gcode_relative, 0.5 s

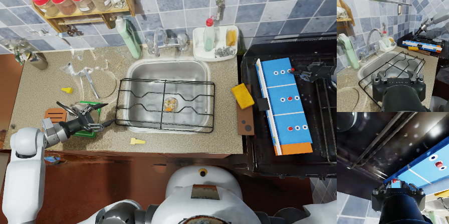R 597 -413 432, 46 48 -75, -73 68 -1, 27. L 363 370 605, 51 -72 -47, -82 -57 0, 76. Camera 148 7 1363, 26 16 -95, 3 -99 -16

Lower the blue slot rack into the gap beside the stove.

T1 G91 G1 X0.5 Y0.8 Z5.9 A0.0 B0.0 C0.0 S27.4
T2 G91 G1 X0.0 Y0.0 Z0.0 A0.0 B0.0 C0.0 S76.9
